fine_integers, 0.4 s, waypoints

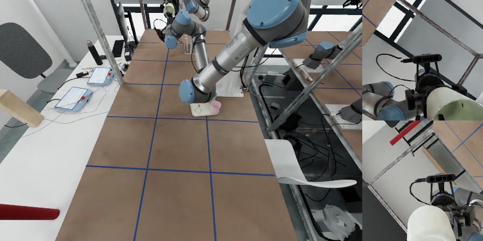R 500 -156 556, 1 100 0, -64 1 -77, 63. L 483 -102 526, 5 -99 9, 57 10 81, 26. Camera 377 1054 914, 3 -58 -82, -100 -4 -1
49973,-15649,55602,-14965,5489,5383,6278,48279,-10197,52631,14159,4851,-4580,2579

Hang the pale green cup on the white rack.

49945,-16240,55606,-14982,5479,5388,4000,48366,-9119,52548,14145,4906,-4523,4188
